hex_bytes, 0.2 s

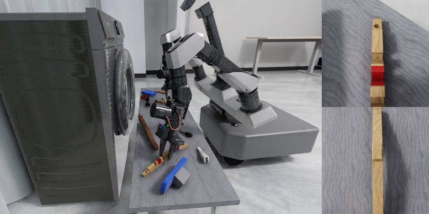R 58 397 1131, 0 99 -12, -100 -1 -8, 29. L 15 443 579, -25 93 -27, -72 0 69, 30. Camera 770, 0 37 93, 100 1 0

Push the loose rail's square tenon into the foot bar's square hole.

800800800800800800A807FC7FD7FF800800800AAF
